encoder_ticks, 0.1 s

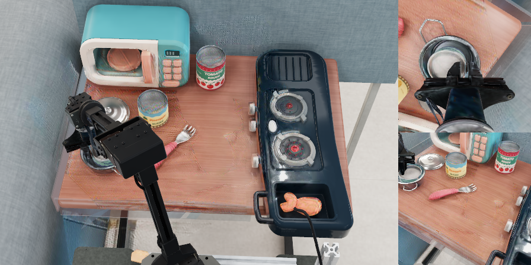R joints 38 19 15 0 54 9, 266 210 39, 1 1 -100, -49 87 1, 12. Camera -374 -77 1102, 55 6 -83, 11 -99 0
2484,2261,2221,2046,2660,2148,12

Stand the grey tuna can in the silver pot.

2480,2249,2206,2046,2685,2145,11
